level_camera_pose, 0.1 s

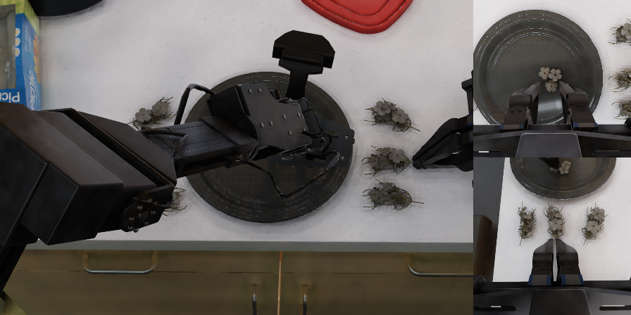R 204 834 449, -74 67 4, 6 1 100, 3. L 32 824 467, 3 90 44, 98 7 -21, 29. Camera 852, -3 88 48, 100 4 0
R551709362426567504506501600003 L508706367503590544598507479029

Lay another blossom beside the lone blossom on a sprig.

R551709362426567504506501600000 L507709366502590543598508479029
